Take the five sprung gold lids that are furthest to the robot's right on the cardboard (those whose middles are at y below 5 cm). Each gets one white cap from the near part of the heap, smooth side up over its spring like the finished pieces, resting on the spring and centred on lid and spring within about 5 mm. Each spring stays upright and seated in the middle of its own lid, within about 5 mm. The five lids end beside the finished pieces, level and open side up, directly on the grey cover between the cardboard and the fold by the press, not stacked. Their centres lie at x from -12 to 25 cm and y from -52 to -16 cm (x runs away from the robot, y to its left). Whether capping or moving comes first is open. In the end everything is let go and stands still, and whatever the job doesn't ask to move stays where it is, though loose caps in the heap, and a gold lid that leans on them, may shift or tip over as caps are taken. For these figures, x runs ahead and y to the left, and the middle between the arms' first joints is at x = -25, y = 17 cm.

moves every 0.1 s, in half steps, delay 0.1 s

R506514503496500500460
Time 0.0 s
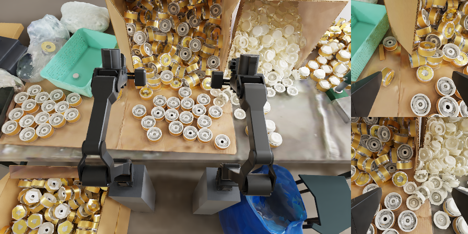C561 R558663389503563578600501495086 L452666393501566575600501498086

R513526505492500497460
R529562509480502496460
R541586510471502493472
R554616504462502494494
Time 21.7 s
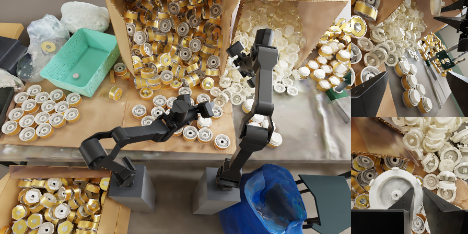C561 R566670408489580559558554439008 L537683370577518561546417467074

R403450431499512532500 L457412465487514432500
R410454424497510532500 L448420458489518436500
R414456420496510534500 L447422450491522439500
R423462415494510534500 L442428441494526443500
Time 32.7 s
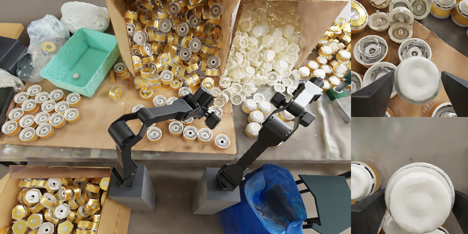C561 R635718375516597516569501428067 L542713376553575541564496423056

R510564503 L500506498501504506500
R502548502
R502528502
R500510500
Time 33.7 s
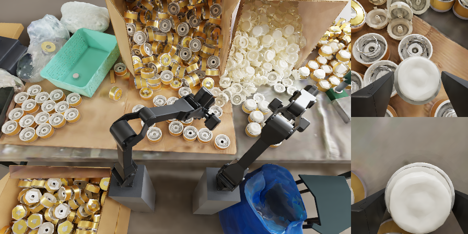C561 R636730375516597516568501427067 L542714376551576540563499422056

R500518500 L531508526496504498500
R500522500 L547512535496504498500
R500514500 L550514536496504498500
R500506500 L548514535496504498500
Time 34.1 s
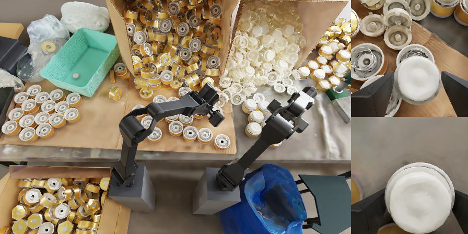C561 R636733375516597516568501427067 L548716381552577537561497421056

R500502500500500500514 L531512526
R500502500500500500512 L517510512
R500502500500500500507 L506518505
L504524502
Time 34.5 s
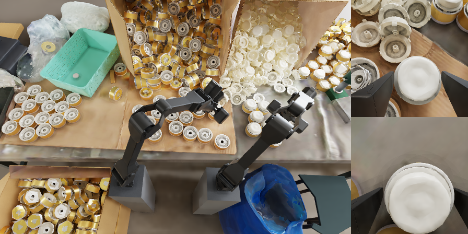C561 R637733375516597516568501427079 L554719385553577535560495420056

R500486500 L502524500
R500470500 L500524500
R500442500 L500514500
R498420500 L500506500
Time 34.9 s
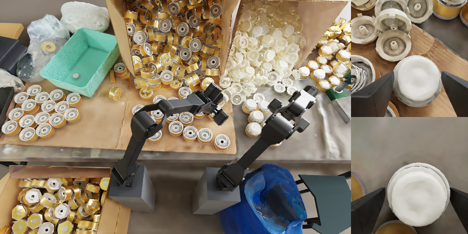C561 R637729375516597516568501427077 L554723385553577535560495420056

R489430509500486496500 L498504500500500502513
R480450518503474492500 L500502500500500500513
R462476532501452488500 L500502498498500500508
R451490543502438484500
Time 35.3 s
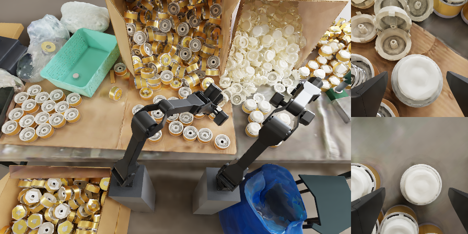C561 R634717377517597519577499436077 L554724385553577535560495420070

R438494552502424478500 L498490500
R432492551503422476500 L498484500
R431492547503420472500 L495468493
R429494543505420472500 L491452491
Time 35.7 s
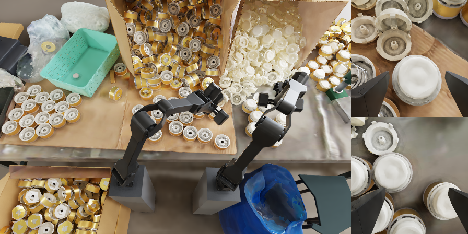C561 R621716387518594531598487482077 L554722385553577535560495420068

R425494538505420470460 L478444482
R424492536505422468460 L467444472
R420492532506422464460 L463452470
R421492528506424464479 L465462472
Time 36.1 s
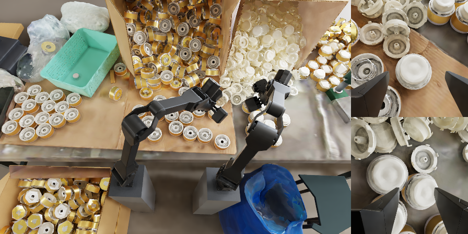C561 R606714394515588544588468535032 L549711382553577535560495420068

R419494521506424462500 L478478482
R419492520508426463500 L487490491
R432494513507438469500 L494498495
R447494508507452475500 L496500498
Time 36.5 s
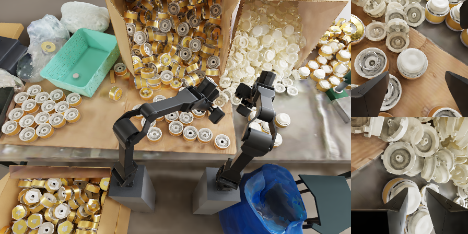C561 R590713398509582556549447570021 L545706379553577535560495420068

R465498504506470483500
R477498504503480488500
R490500501502492496500
R496498502
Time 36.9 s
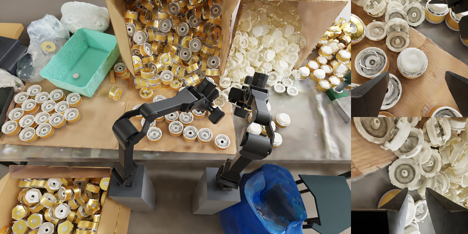C561 R584712399506580560528441575021 L545706378553577535560495420068

hold
hold
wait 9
R501510506 L502492500501496492509
R500518514498498500500 L504486500500492486509
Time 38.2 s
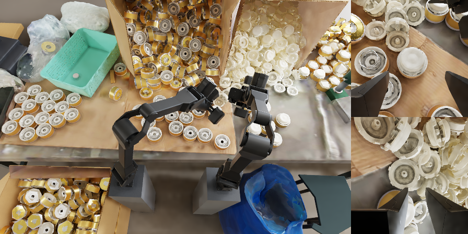C561 R584713399506579561528440575021 L545706378554577535560495420070

R498534534 L504464502495482467505
R501544550498498502500 L504448504491472453500
R503548551 L498432500487468436500
R507544543 L492424497484468428500
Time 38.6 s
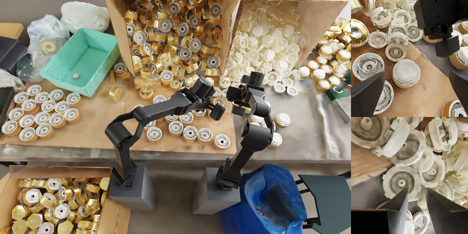C561 R583720406504580560527442577021 L546699379565563542568476431078

R507534531 L483418486480474425500
R512526519 L478414480480480425500
R509516509 L467416472478486425500
R506510505 L459416467478492425500
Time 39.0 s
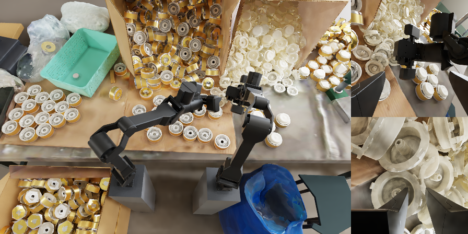C561 R585726411504580559528442577021 L543682376581531550556435449078

R502504502500498502485 L450420456478498425500
R502500502500498502485 L447424450478504427500
L438428441477512429500
L433432434479516431500
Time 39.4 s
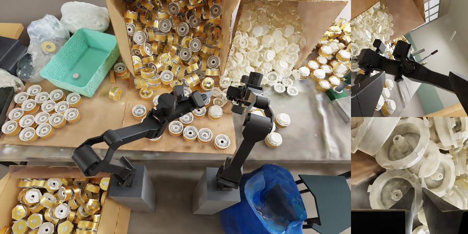C561 R586727412503580560528442577006 L534665368587494550515408463078

R496490498 L426440426481522434500
R494480495 L424446421483526438500
R485452488500504502500 L433460432487524450500
R480428484502506504500 L448472442492522463500
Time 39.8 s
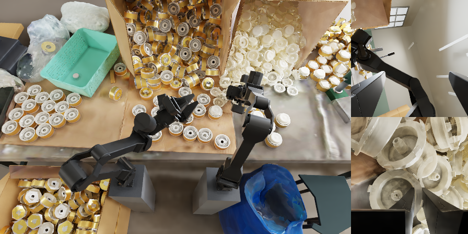C561 R585724411503580559528442577006 L520652353583461540468408477078

R462412484502516518500 L466484462496514477500
R447410484505526531500 L478492478495508487500
R431412485505540549500 L491498491498504496500
R421418484504546559500 L496500496
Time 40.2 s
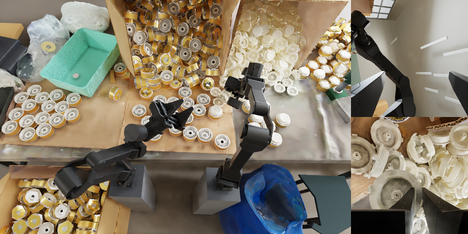C561 R577707409500580560547447571006 L513648346579450535453414483078

R416422479501552564500
R416424473499552566500
R419424465495552566500
R422426459493550566500
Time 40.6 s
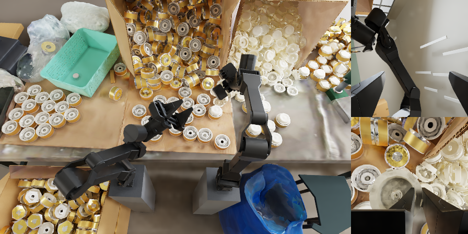C561 R560691404488578562586476546006 L513648346579449534452414483078

R425428452489550567500
R425430446487550567500
R428432438483550567500
R431434432481548566500
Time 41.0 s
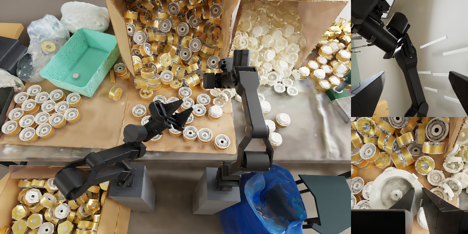C561 R545677395477575562597521511006 L513648346579449534452414483078

R437438427477548566500
R442440423475548566500
R446444418471548563500
R451446412469546563500
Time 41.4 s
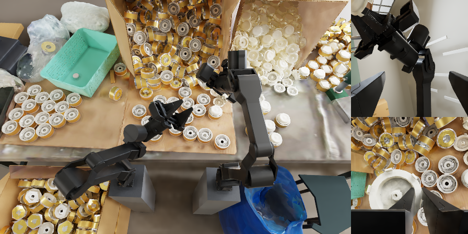C561 R533664380466573559576559472006 L513648346579450534452414483078

R458452407463546562500
R462454405461546562500
R470460404459544560500
R476462403460542556500
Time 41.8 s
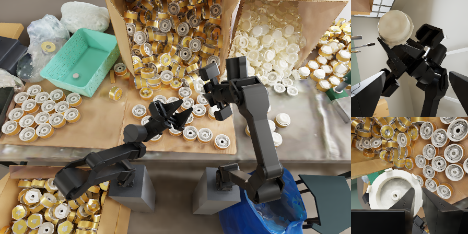C561 R525654362455571554532570436006 L513648346579450534452414483078

R484472422465534545500
R490482441472526533500
R496490463484514518500
R496492477491508511500
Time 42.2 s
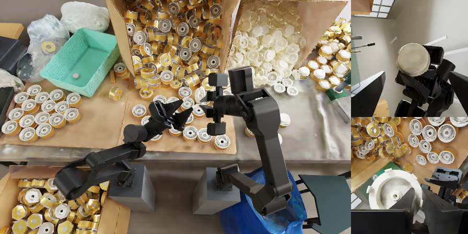C561 R522649347447569550497557418006 L513648346579450534452414483078

R499496492495504506500
hold
hold
hold
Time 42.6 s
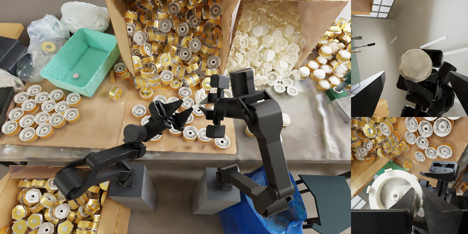C561 R521648345446569549493554416006 L513649346579450534452414483078

hold
L506496503
L512492505
L525484511498500502500
L535476514
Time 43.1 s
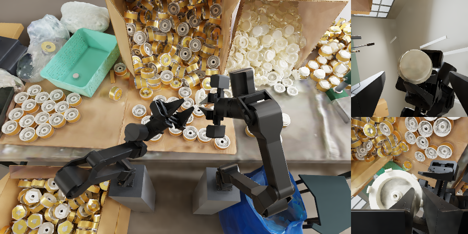C561 R521648345446569549493554416006 L515647346579449534452414483078

L537474516498500504500
L535478516
L521488510500500504500
L512494505
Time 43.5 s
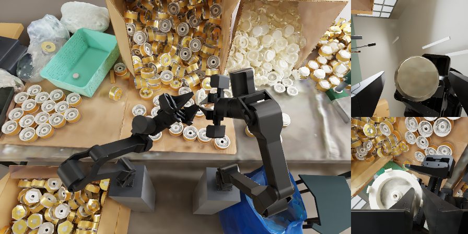C561 R521648345446569549493554416006 L521643349581452534454412485078

L504498502500500502476
L502500500500500500476
L500502500500500500490
hold
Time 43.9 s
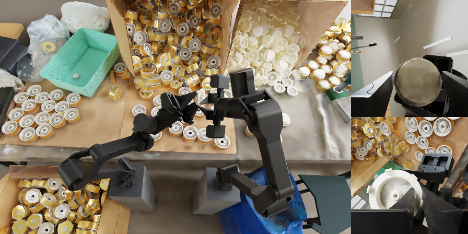C561 R521648345446569549493554416006 L522642350581453535455412485056

hold
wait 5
R500502500500500500516
R500502500500500500516
R500500500500500500509
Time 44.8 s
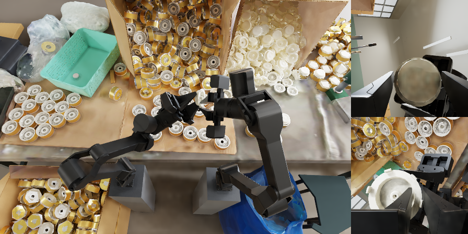C561 R521648345446569549493554416018 L522642350581452535455412485057

L498500500
L483508506
L468516513
R508500505500504498500 L470516513
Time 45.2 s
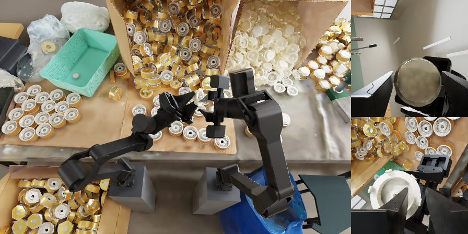C561 R521648345446569549493554416021 L520643351581452535455412484057

R515500510500508500500 L479510508
R537506530503516494500 L490506503
R555514548505522487500 L496502500
R552530560511502471500
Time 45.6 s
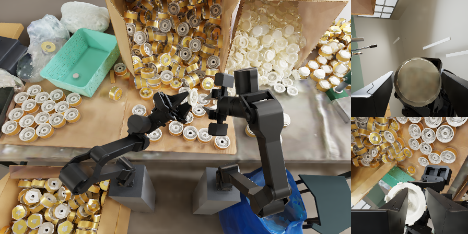C561 R527649349452569554488556418021 L516645352581452535455412485057

R541544567512482459500
R531562572514460447500
R526570573514450441500
R525580569510442441540
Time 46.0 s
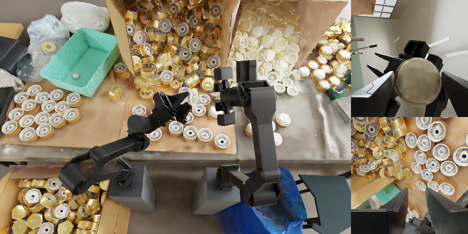C561 R535659363464576554519563424021 L516645352581452534455412485057

R527582563508440443540
R530588556506436444540
R533590552506436446526
R534592544501434450513
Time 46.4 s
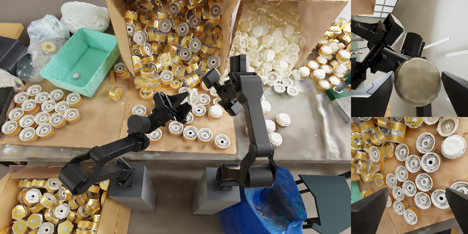C561 R540676375473585545570550448075 L516645352581452534455412485057

R534594538499432452500
R535596530499428456500
R535598526497426457500
R537598516494426461500
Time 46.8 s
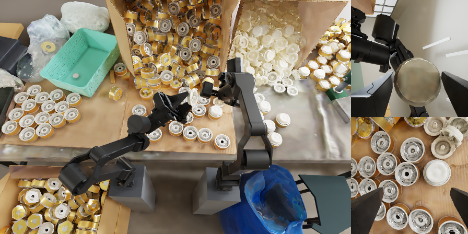C561 R547695382481592534597523491082 L516645352581452534455412485057

R535596510492426463500
R530578503493440471500
R524562501494452479500
R514538500497470490500
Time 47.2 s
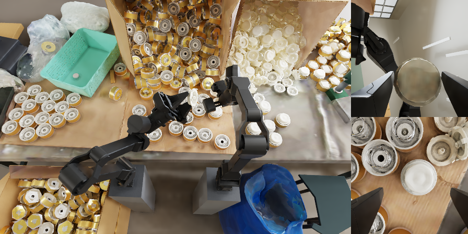C561 R553712383488597523593503537082 L516645352581452534455412485057

R508524499497480494500
R502510498498492498500
hold
hold
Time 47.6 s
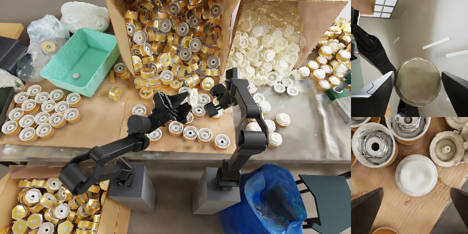C561 R554717382489597520588501548082 L516645352581452534455412485057

hold
hold
R500508502
R500518504
R495536508
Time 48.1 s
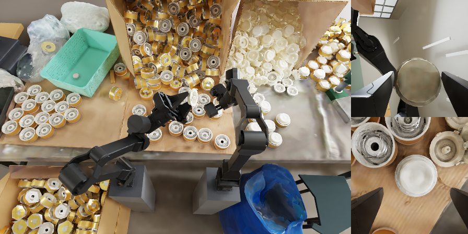C561 R555718383489597520588500548082 L516645352581452534455412485057

R493550511
R493556513
R495556513
R497542510
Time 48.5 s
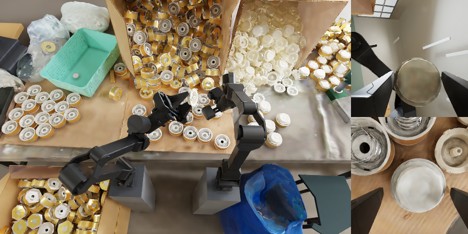C561 R553727385489597520588500548082 L516645352581452534455412485057

R497526506
R498512502500500500480
R500504500500500500480
R500500498500500500491
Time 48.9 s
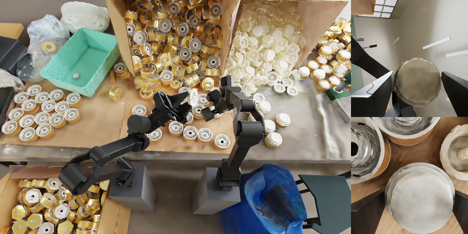C561 R553732386489597520588500548069 L516645352581452534455412485057

hold
hold
hold
R500500502500500500506 L507506511501496506500
L514512522503490512500
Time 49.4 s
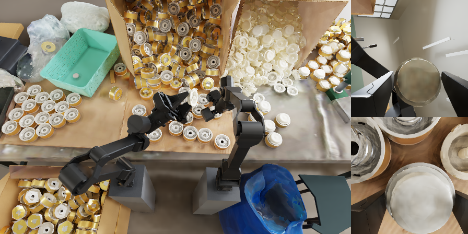C561 R553732385489597520588500548066 L517645352581453535455412485057

R500486500 L529526547505480527500
R500476500 L539538567508472537500
R500448500 L548556580513470550500
R502428498 L549570588514468558500
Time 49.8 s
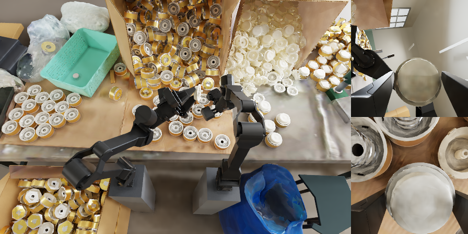C561 R553729386489597520588500548066 L523651362584468544477406476057

R524428503500510500500 L545578583517472564500
R544442505500518500500 L540586577517476568500
R577466510500532500500 L533590568516484572500
R599484515500540500500 L530592562516488574500
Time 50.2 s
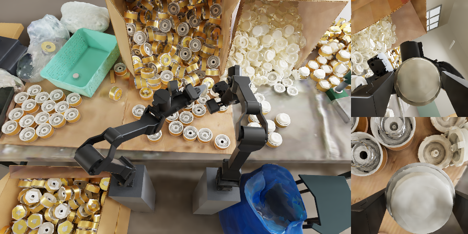C561 R559716387490597521592501540066 L531668378583500556525410464057

R621496517500548500500 L520596554516496576500
R631498518500550500500 L513598548516500576500
R635498519502554502500 L504598539514508578500
R635498519502554502500 L499598532512512580500
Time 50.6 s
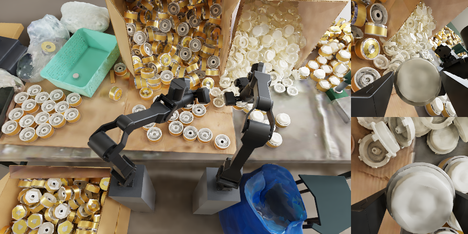C561 R583715391498597523600500507066 L534688388572536559566439456057

R633498518500554500500 L492596521510520579500
R633498518500552500500 L486592515508524577500
R633498516500552500500 L485574508505524563500
R635498517502554502500 L486560502503522549500
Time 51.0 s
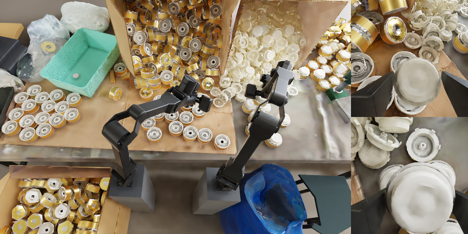C561 R610715395507597522596500470066 L532707392553567552579483442057

R621498515502550502500 L490536503501514530500
R609498516500544500500 L492520501500510520500
R577516510500530500500 L496508500501504510500
R554534506500522500500 L498504500
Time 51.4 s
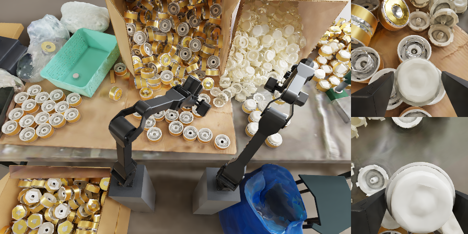C561 R634716398513597519581500441066 L529714392544576548575498434057

R526558505500510500500
R510566505
R502554502
R502532500
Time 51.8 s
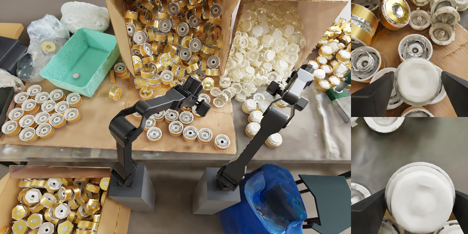C561 R638727399514597518576501436066 L529714392543576548575500434057

R502514500
R500506500
hold
hold
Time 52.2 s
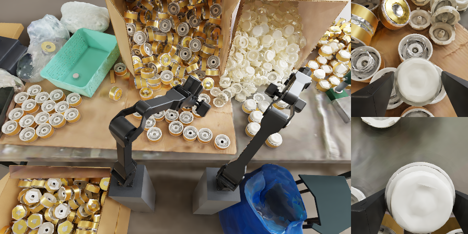C561 R638730399514597518576501436066 L529714392543576548575500434057

hold
hold
R502506502 L507502507
R500512500 L514502516
R502518500 L529506531500500502500
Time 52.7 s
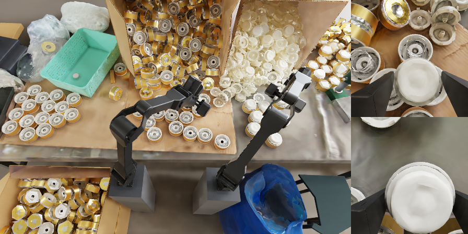C561 R638730399515597518577501436066 L530714393543576548575500434057

R500522500 L542510543498500504500
R500514500 L543512545
R500508500 L542512543500498504500
R500502498500500502514 L529512531
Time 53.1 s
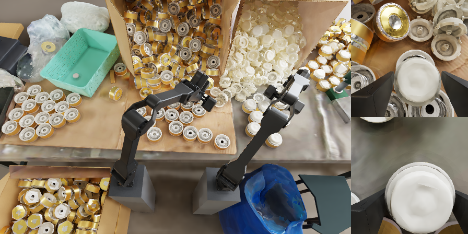C561 R638733399515597518577501436066 L538717401542578547575500434057

R500502500500500502513 L516510516
R500502500500500500508 L507516507
L504522502
R500488498 L500526502
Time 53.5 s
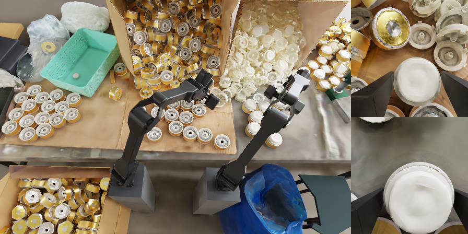C561 R639733399514597518577501436078 L541719404540578548575501434057

R498472498 L500526500
R498442498 L502516500
R498420500 L502510500
R477428508500490500500 L500504500500500500513
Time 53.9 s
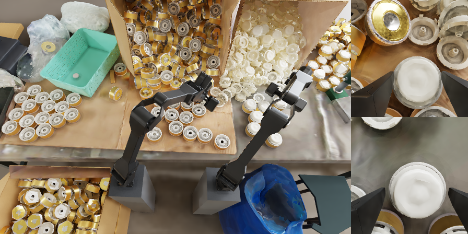C561 R638726399514597518577501436078 L541723404540578548575501434057

R456446517500478498500 L498500500500500500513
R417472527500458498500 L498502498498500502508
R390484534500446498500
R366490532500436496460 L500492498
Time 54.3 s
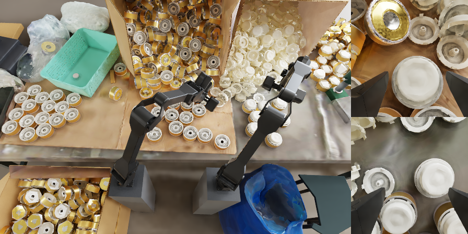C561 R627716403511597521588500452078 L541724404540578548575501434069

R357490525502432496460 L498486498
R354494510503428494460 L495464493
R355498501503430494479 L489448489
R357500487505430494500 L471434469
